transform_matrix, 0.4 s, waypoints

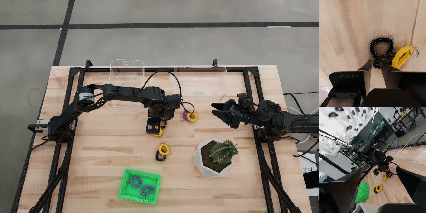R 58 -202 206, 25 97 0, 67 -17 -72, 80. L 86 41 15, -1 3 -100, -99 11 1, 20. Camera -298 -3 1024, 41 2 -91, 0 -100 -2
right matrix: 0.698 0.671 0.250 0.058 -0.181 -0.173 0.968 -0.202 0.693 -0.721 0.001 0.206; gripper: 0.080
left matrix: -0.109 -0.994 -0.010 0.086 -0.994 0.108 0.025 0.041 -0.024 0.013 -1.000 0.015; gripper: 0.020

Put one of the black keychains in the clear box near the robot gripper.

right matrix: 0.698 0.671 0.251 0.058 -0.181 -0.174 0.968 -0.203 0.693 -0.721 0.000 0.205
left matrix: -0.112 -0.994 -0.009 0.088 -0.993 0.112 0.026 0.041 -0.025 0.012 -1.000 0.013; gripper: 0.000
